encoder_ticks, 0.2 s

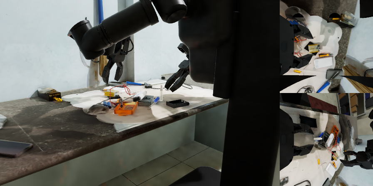R joints 29 -44 9 -152 -4 50 43, 253 -70 64, 22 68 -70, 95 -31 0, 49. L joints -56 45 -64 -108 137 22 88, 487 139 92, 29 5 -96, 22 -98 1, 75. Camera -558 824 351, 74 -63 -25, -65 -76 0
2378,1545,2152,317,2006,2622,2539,49,1405,2559,1325,824,3603,2294,3048,75

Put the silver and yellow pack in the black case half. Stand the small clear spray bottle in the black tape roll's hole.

2371,1551,2176,321,2015,2623,2528,48,1350,2545,1249,847,3624,2225,3039,74
